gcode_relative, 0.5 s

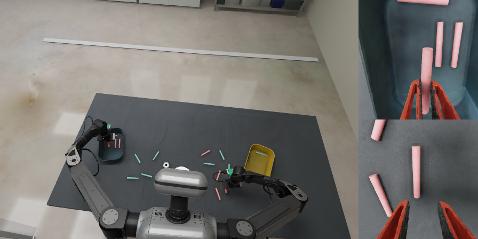R 300 -294 61, 0 0 -100, 15 -99 0, 31. L 516 501 92, 8 5 -100, 17 -98 -3, 9. Camera -107 -3 1363, 56 4 -83, 9 -100 2

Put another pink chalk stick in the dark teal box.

T1 G91 G1 X0.0 Y0.0 Z0.0 A0.0 B0.0 C0.0 S30.4
T2 G91 G1 X12.8 Y13.1 Z-57.2 A0.3 B-0.7 C1.3 S0.0
